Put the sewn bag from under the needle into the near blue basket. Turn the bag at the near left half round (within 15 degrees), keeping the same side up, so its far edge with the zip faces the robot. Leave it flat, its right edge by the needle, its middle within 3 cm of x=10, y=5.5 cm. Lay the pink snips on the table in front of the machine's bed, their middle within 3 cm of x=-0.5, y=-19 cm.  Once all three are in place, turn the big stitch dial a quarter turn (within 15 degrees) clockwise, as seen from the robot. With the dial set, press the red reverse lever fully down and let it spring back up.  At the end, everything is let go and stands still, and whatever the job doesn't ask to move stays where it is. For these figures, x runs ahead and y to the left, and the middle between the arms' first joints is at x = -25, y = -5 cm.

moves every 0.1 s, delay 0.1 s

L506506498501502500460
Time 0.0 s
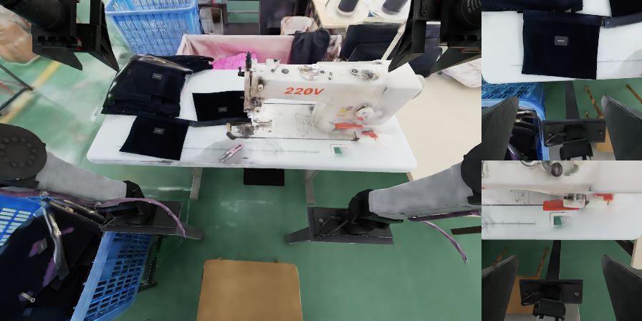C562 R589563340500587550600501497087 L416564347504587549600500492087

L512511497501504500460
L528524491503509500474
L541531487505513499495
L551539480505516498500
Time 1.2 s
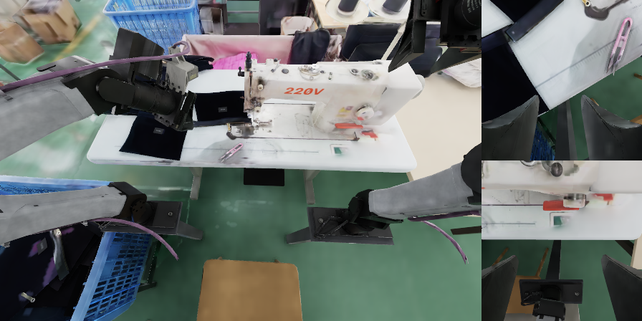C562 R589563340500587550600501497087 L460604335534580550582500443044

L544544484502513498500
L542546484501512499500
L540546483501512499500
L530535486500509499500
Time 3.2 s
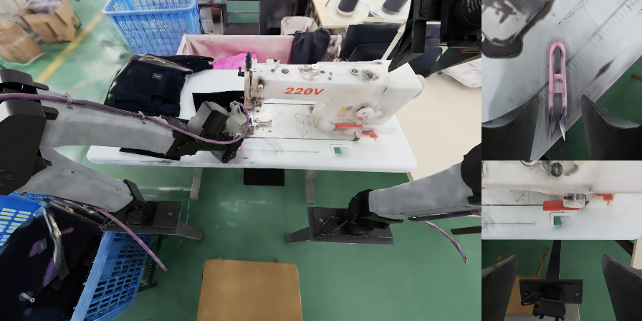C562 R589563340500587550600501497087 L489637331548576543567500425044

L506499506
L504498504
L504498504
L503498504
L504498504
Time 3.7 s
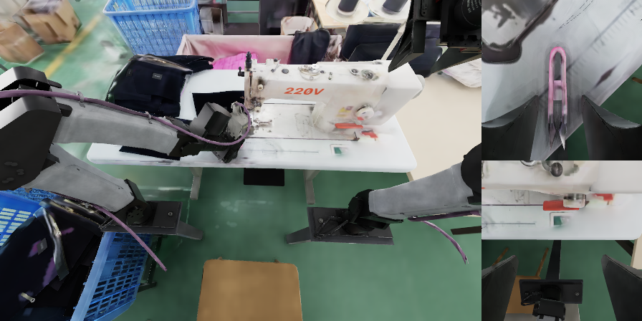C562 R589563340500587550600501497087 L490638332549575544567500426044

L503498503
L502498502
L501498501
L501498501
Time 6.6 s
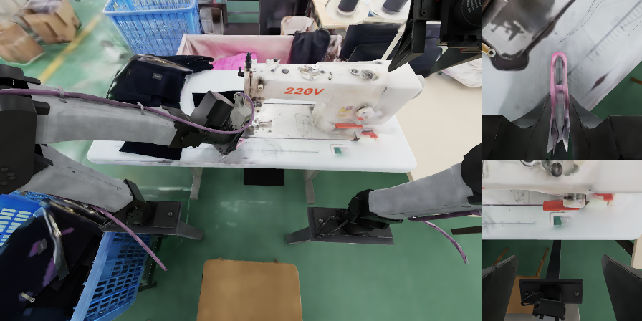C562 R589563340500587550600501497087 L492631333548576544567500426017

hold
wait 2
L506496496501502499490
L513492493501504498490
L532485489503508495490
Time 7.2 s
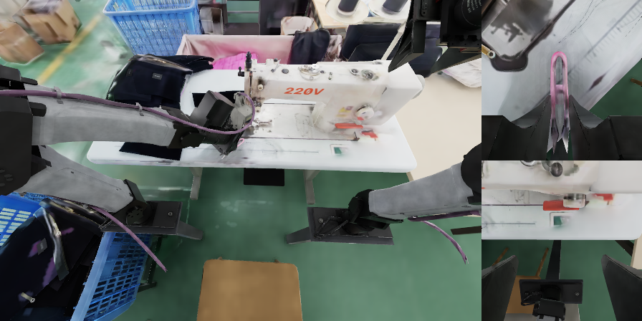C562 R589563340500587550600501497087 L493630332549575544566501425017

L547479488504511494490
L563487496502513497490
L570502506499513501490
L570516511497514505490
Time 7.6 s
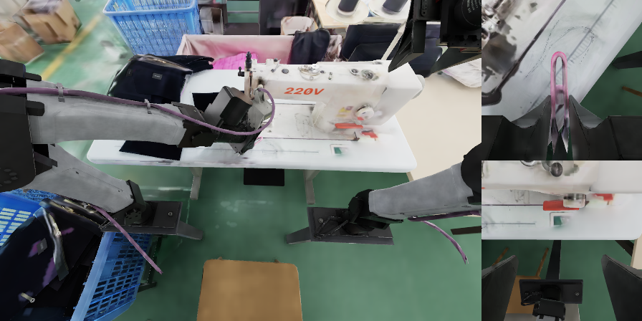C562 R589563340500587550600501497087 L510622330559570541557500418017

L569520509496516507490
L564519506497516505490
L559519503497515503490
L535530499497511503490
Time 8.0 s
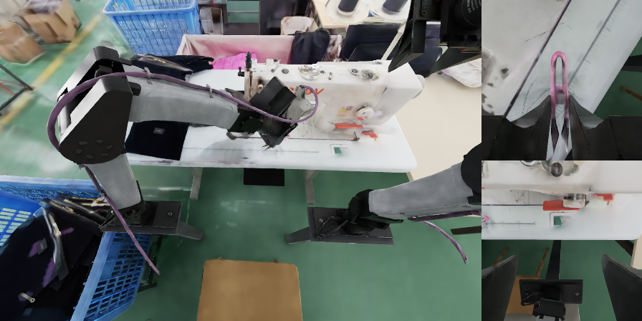C562 R589563340500587550600501497087 L533625335560574532546501411017

L518540497498508502490
L505541496498505502490
L500538495497504503490
L495533492496504504490
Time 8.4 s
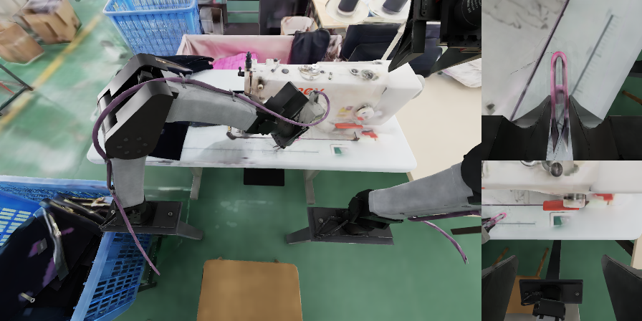C562 R589563340500587550600501497087 L541630337562572530541502409017

L493530491496504505490
L493527492497503504490
L493526492497503504490
L492527492496503505520
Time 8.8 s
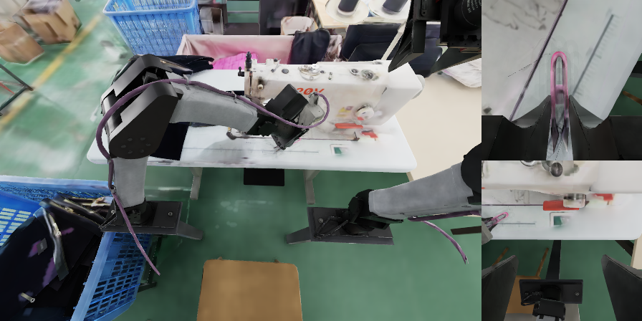C562 R589563340500587550600501497087 L542632336563572529540502409017

L492526492496503505520
L494522493497502504515
L496514496498501502500
L499505499
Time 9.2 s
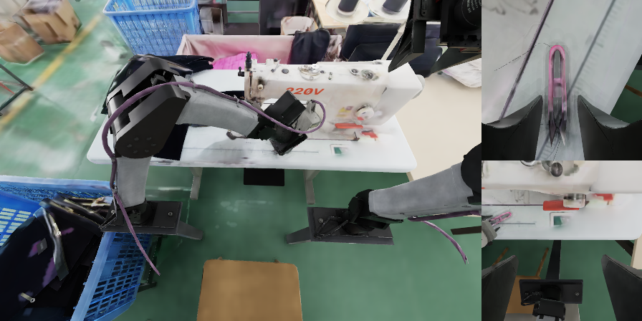C562 R589563340500587550600501497087 L540638335560575526539501408036

hold
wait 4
L499491500
L499481500
L497463500500499500507
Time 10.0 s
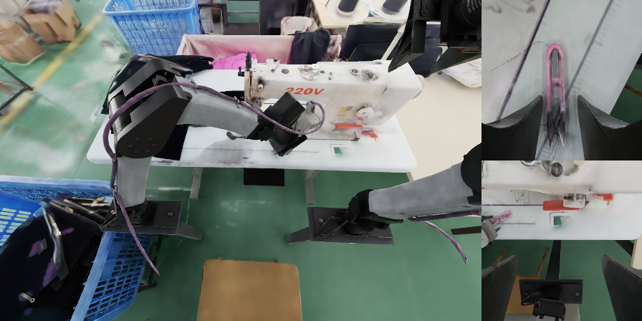C562 R589563340500587550600501497087 L540638334560576525538500408036

L496446501500498499507
L480435503502491495500
L466427506504484489500
L441430506503476489500
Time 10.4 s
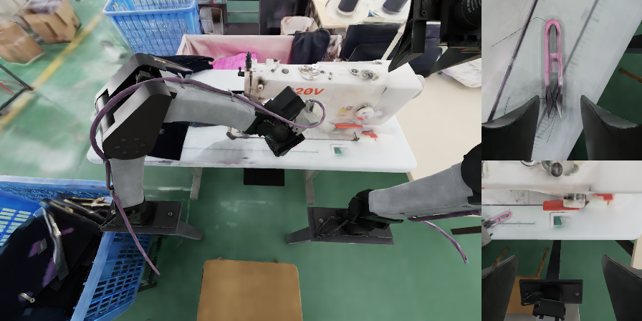C562 R589563340500587550600501497087 L533632331556580523539499408042

L424443507501470491500
L416456518498465495500
L414463525495463496500
L419470541493462497500
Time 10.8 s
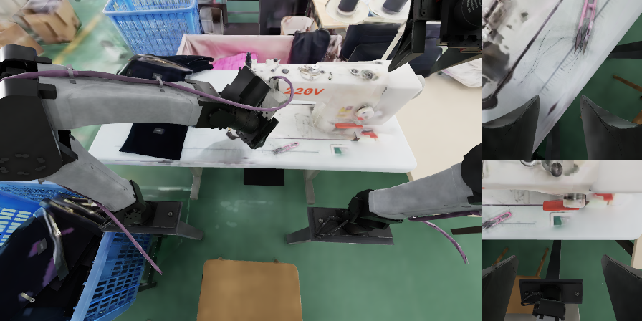C562 R589563340500587550600501497087 L509616331552577536561495421042

L422476550490462498500
L430485559487463499500
L440485565486465498500
L452489569484468496500
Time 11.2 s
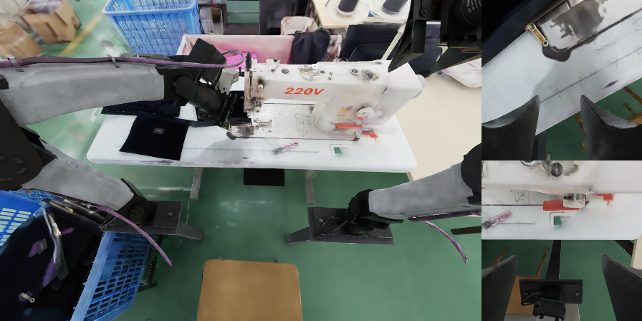C562 R589563340500587550600501497087 L481614347531586541588490454042

L454498566481469495500
L460505564479470493500
L464508563478471491500
L469511561479472490500
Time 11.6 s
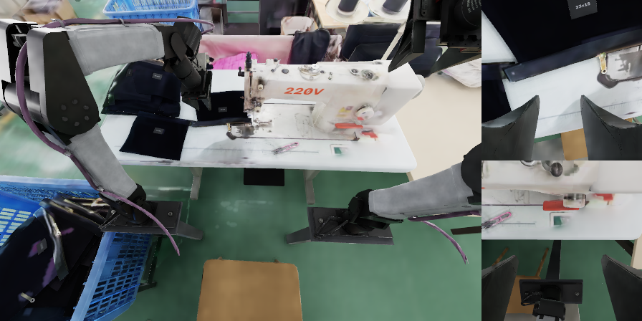C562 R589563340500587550600501497087 L463619368518595525598484490042

L471512559480472489500
L480506547486478491500
L487501536492483492500
L495492521498489495500
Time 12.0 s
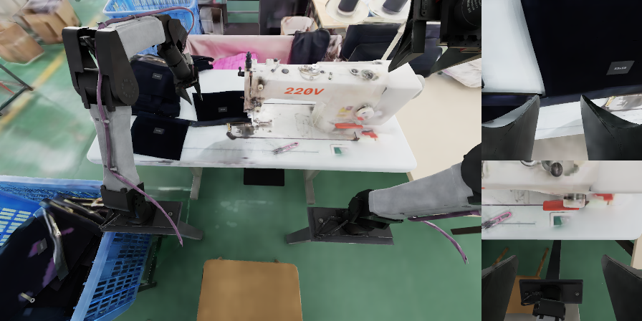C562 R589563340500587550600501497087 L452628384521598505595479521042

L500487514501493496500
L501486508502496498500
L500488506502496498500
L499491505501497499500
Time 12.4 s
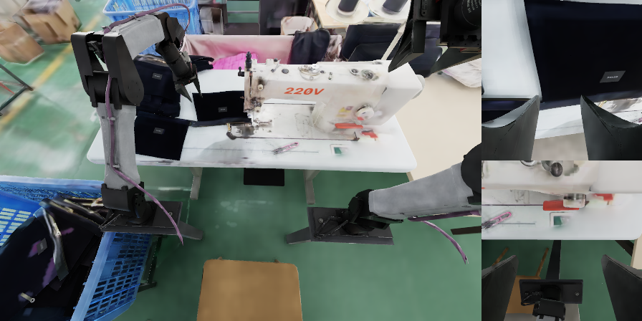C562 R589563340500587550600501497087 L452627388523597505594476526042

L499491503501497499500
L498492505501497500500
L498495502
L498496503
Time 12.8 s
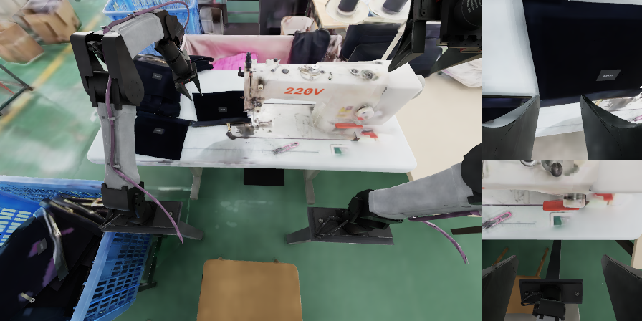C562 R589563340500587550600501497087 L453625388524597506593475528042

L498500501
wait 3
L498508500
L497515500
L496528497
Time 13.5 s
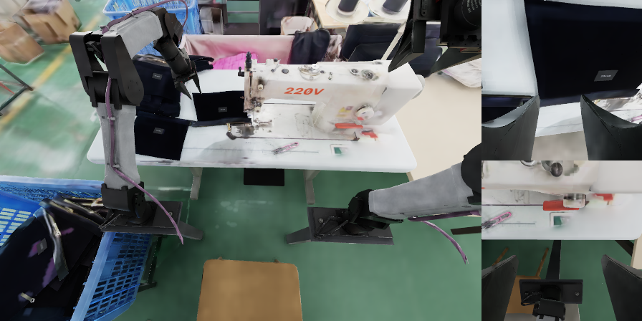C562 R589563340500587550600501497087 L452625389524597507593475528042

L495538493
L495536490
L496530490
L497525491
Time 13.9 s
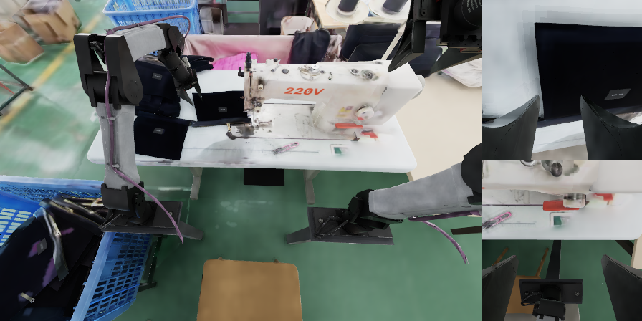C562 R589563340500587550600501497087 L451635389524597507592475529042

L498523491
L498517492
L498511493
L498511493
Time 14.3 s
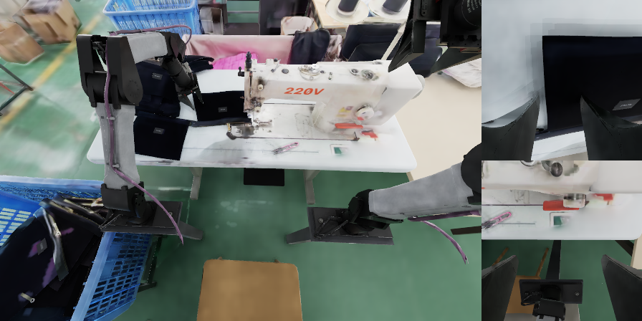C562 R589563340500587550600501497087 L451639389524597507592475529042

L498511493
L498511493
L498511493
L498511493
L498511493
L498511493499502501460
L498511493499502501460
L498510492498502501477
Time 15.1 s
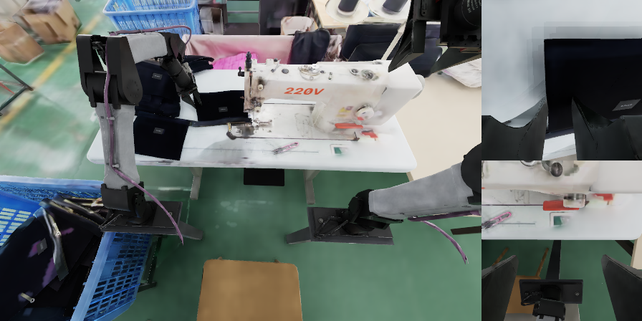C562 R589563340500587550600501497087 L451639389526596508592473529016

L497511491497502503492
L497510491497502503492
L497510491497502503492
L497510491497502503492
L497510491497502503492
L497510491497502503492
L497510491497502503492
L497510491497502503492
L497510491497502503492
L497510491497502503492
L497510491497502503492
L497501492496502505492
L497492493496502508492
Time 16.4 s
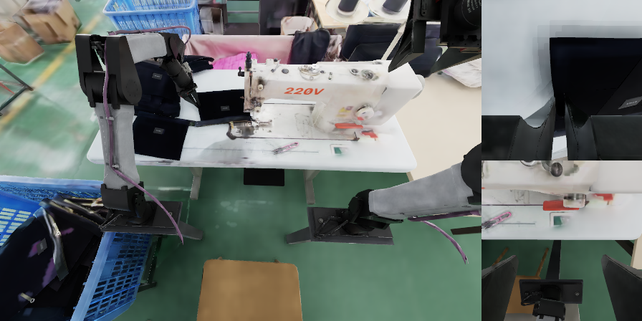C562 R589563340500587550600501497087 L452639389527596508592472529009

L497476497496501512492
L500462507500501513492
L503447508507501513492
L503440505511501513492
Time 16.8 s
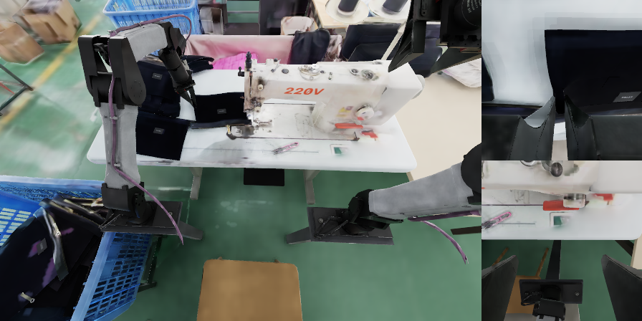C562 R589563340500587550600501497087 L449632386516599500594485530009

L498429492515499513492
L495410488523498512492
L492395481527497511492
L491396477527497511492
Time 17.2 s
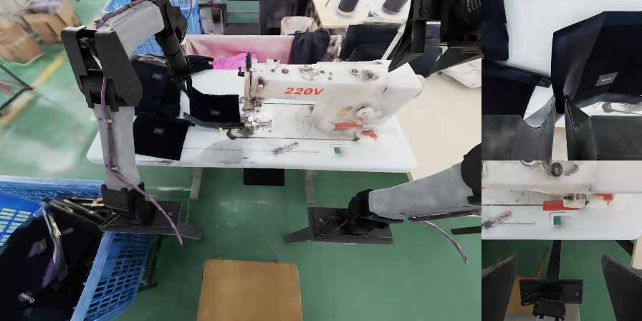C562 R589563340500587550600501497087 L448610381502599513596494529009

L485408473524496512492
L479418469521495512492
L465426467518493511492
L454429466518492510492
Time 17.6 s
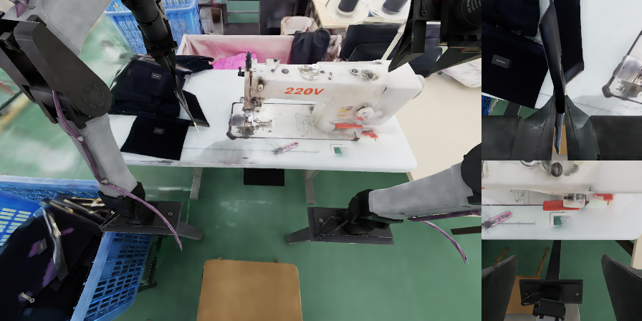C562 R589563340500587550600501497087 L444586374492594532595498530009

L439442465514490508492
L424454465511488507492
L416470464506488506492
L418479463504489505492
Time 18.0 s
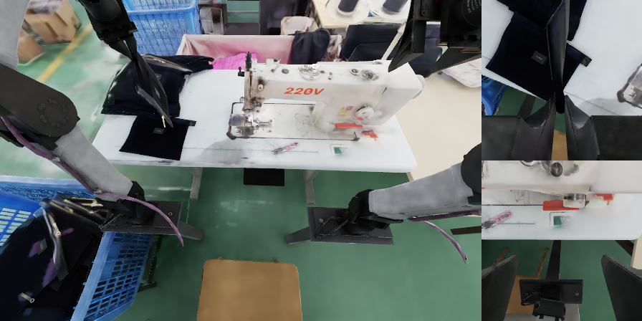C562 R589563340500587550600501497087 L424570364481589542590499543009

L422485461502489503492
L426487462503489501492
L429489462503489501492
L430491462503489501492
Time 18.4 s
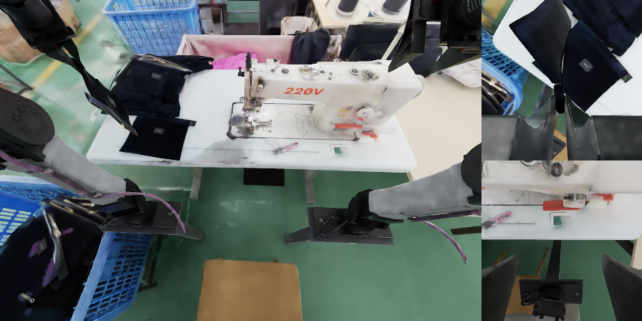C562 R589563340500587550600501497087 L393568352470588536579502562009

L432493462503488501492
L433494462504487501492
L435498459503486501492
L436502458502485500492
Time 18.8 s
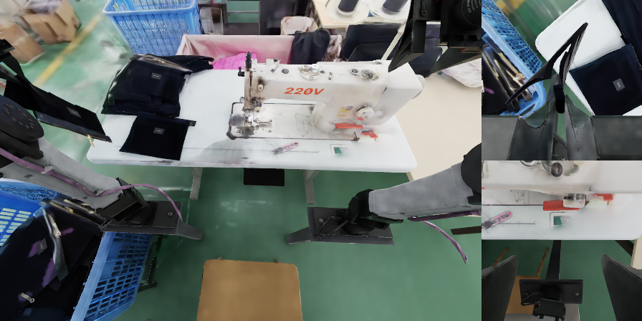C562 R589563340500587550600501497087 L367568337462588528563502578009

L439506454502484500492
L442506451502483500492
L449506444502483501492
L454509440502482501492
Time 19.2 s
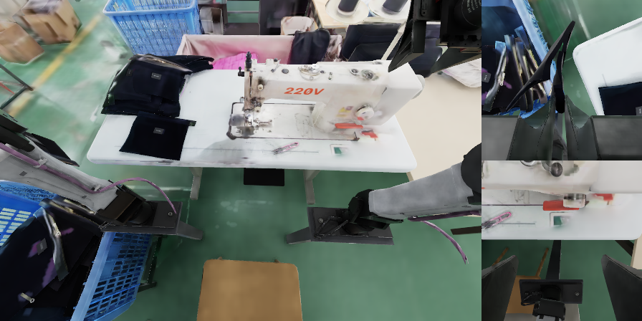C562 R589563340500587550600501497087 L345573318458589517541502591009

L461513436502483500492
L468519433501483498492
L473525432501485497492
L477527432501486497492
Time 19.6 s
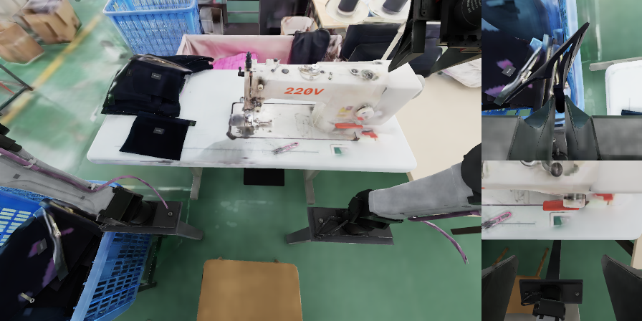C562 R589563340500587550600501497087 L330578294456590506516501599009

L483529434501489497492
L487531436501492497492
L491534438501495496492
L494536439502497495492
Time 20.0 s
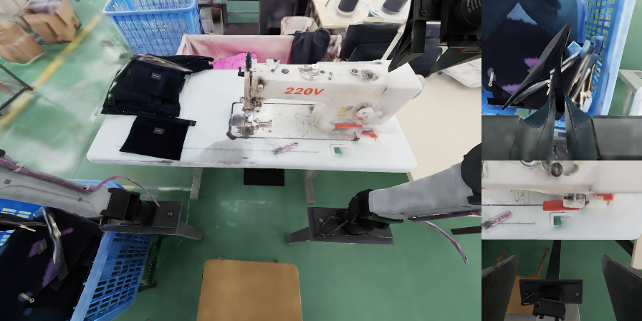C562 R589563340500587550600501497087 L324590268460592497497502600009

L497540441502499495492
L498545442502500494492
L500551448503501492492
L500554452503502493492
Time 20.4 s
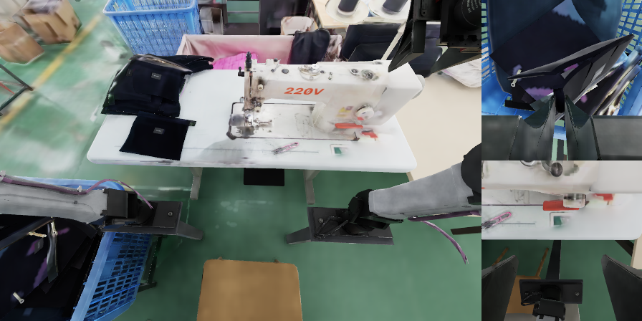C562 R589563340500587550600501497087 L323603245466594494488502599009

L498552456502502495492
L498549460502502495492
L498552466502503495492
L496554469502503495492
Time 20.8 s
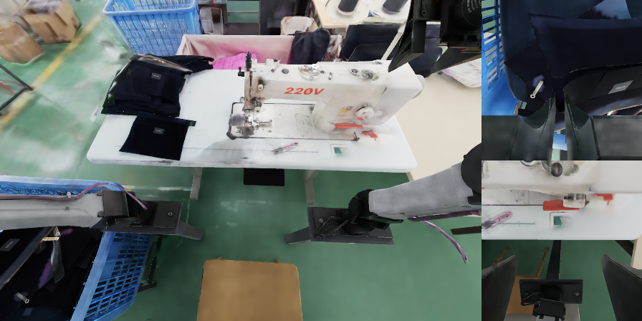C562 R589563340500587550600501497087 L324624229476597495485501599009

L494552470501502496492
L492550470501502496492
L489535473
L489523477499502501492
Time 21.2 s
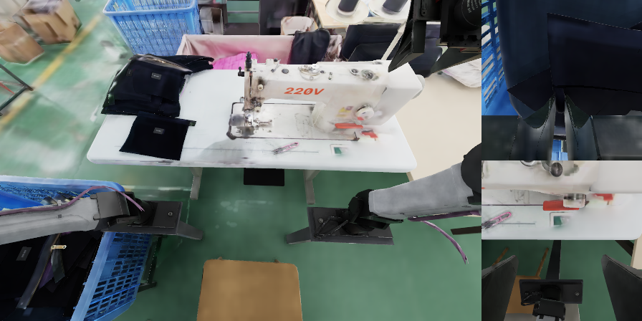C562 R589563340500587550600501497087 L325645220486599499485499599009

L489506484498502503518
L488497489497502504518
L490494493498502503514
L490493494498502503500
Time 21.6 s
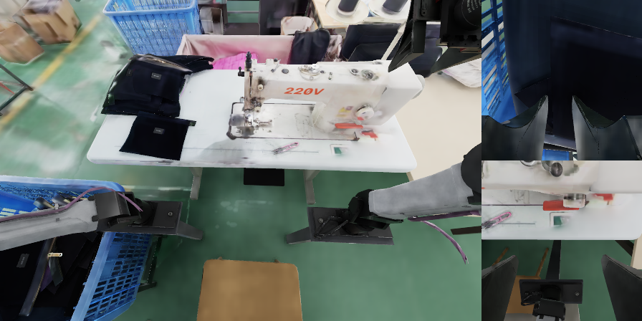C562 R589563340500587550600501497087 L325651217488599499485499599025

L491493495498501503500
L492494496498501503500
L494495496
L495495497
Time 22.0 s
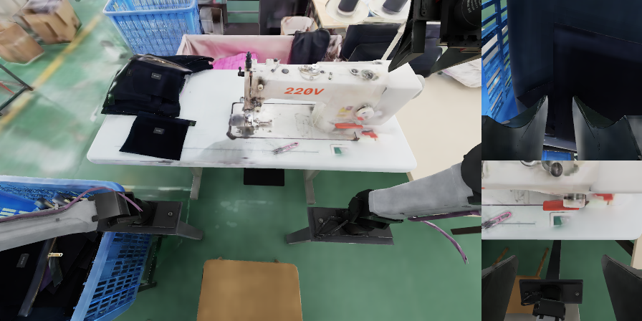C562 R589563340500587550600501497087 L324650216486599499486499599025

L496496498
L497497499
L498498499
L498498499
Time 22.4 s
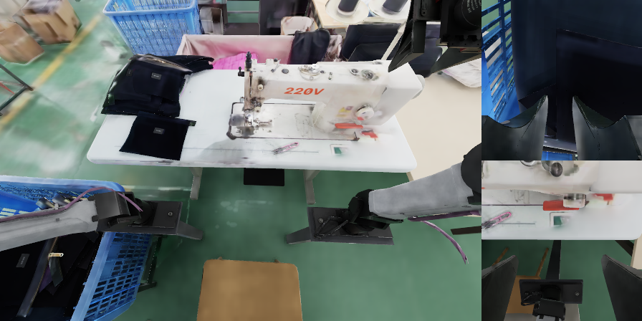C562 R589563340500587550600501497087 L323649215485599498486500599025

L499498500
hold
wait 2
L500489500500500500518
L500479500500500500518
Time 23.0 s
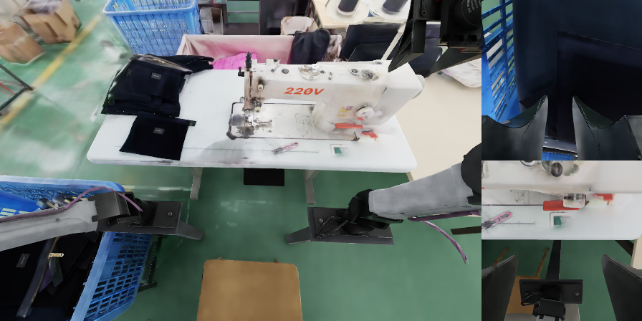C562 R589563340500587550600501497087 L322649215485599498486500599029

L502460507500503500510
L503445514499506500500
L508442538498517501500
L509445559496527503500
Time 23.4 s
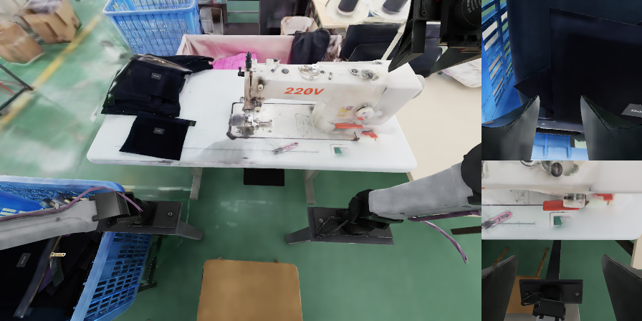C562 R589563340500587550600501497087 L326641218489599500489499599043

L518457583498535501500
L525471591499539498500
L529479589499540496500
L531480587499540496500
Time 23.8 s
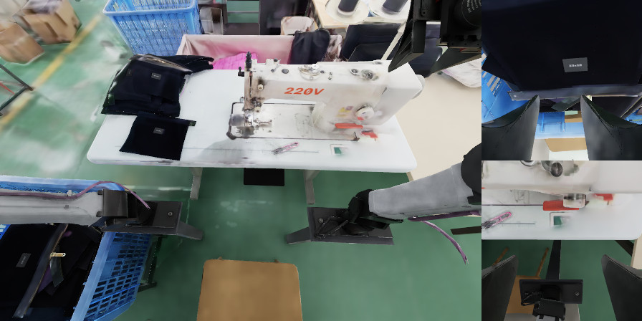C562 R589563340500587550600501497087 L330627243488599501525502597043

L535480586498541496500
L540480584498542496500
L544483582498543496500
L547486580497545496500
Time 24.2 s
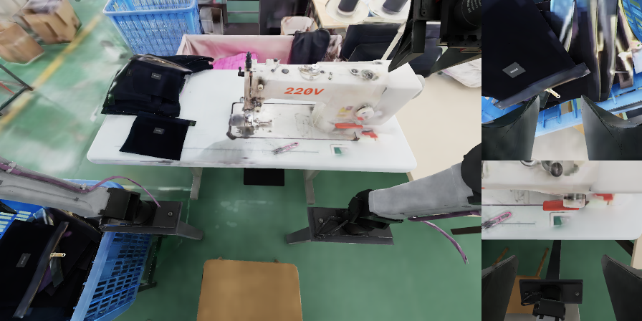C562 R589563340500587550600501497087 L339620274492600504566502575043

L551490577497547497500
L554492575496549497500
R501507499503499497476 L557494571496550497500
R502513499506498494476 L559496568496551498500
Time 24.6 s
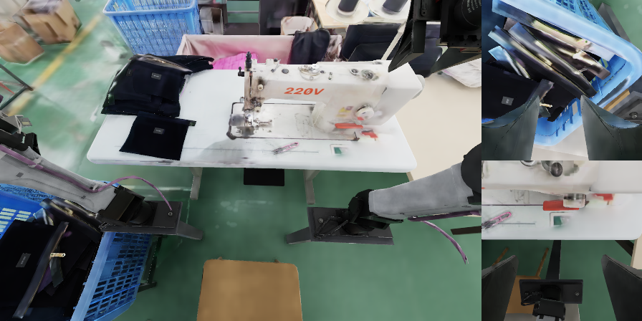C562 R590563340500586550600501497082 L353615303495600505595503530043

R503529493513496486486 L563499564495552498500
R504539489519494478500 L566500561494553498500
R506550482522493472500 L568503556493553497500
R510556482523494468500 L568504553493552497500
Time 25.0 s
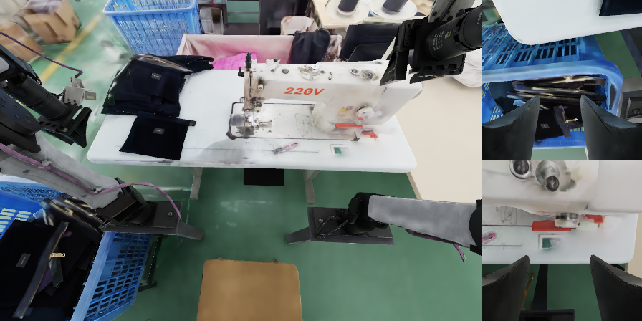C562 R590574342509573567599488500063 L374614329498600503595502470043

R512561484520494466500 L567507551492551497500
R514562487518495464500 L568509549491549497500
R513558493514495463500 L571512544490547496500
R512555497510495462500 L572514540489546496500
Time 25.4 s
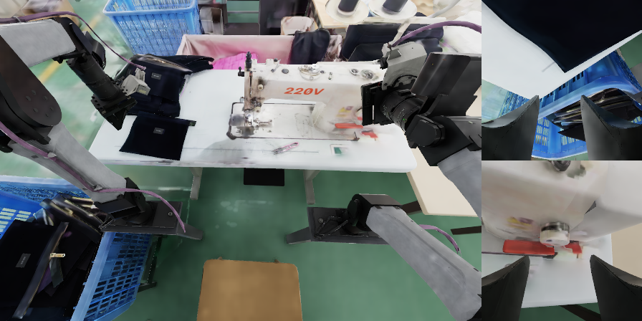C562 R591593340522541588590457498063 L398616347500600495563496422043

R511543499504496468500 L575516536488545496500
R510534497499498474500 L576517534488544496500
R507517498498499483500 L572517530489541496500
R503510497496499490500 L567516528489538495500
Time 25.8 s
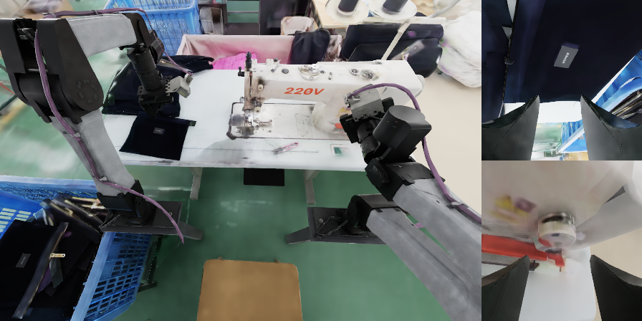C562 R593606341527524593574433496063 L424620361497599483518484403043

R502505497497500495500 L550513519491528496500
R500502498499500497500 L536511513493521496500
R500503498 L519507503494511497500
R500503498 L510505499496506497500
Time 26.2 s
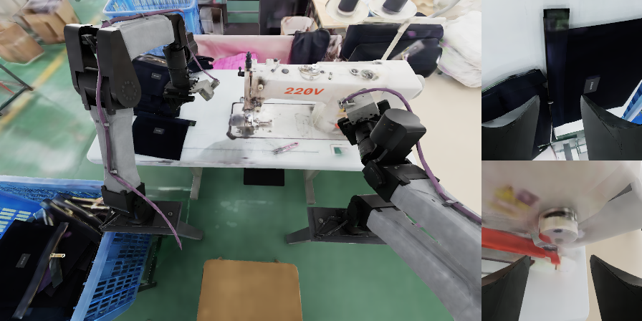C562 R594607341528524593571429497063 L439623369493597478488477403043

R501503499 L506505495496503498500
L506505494496502498500
L506504493496501498500
L506504493496501498500
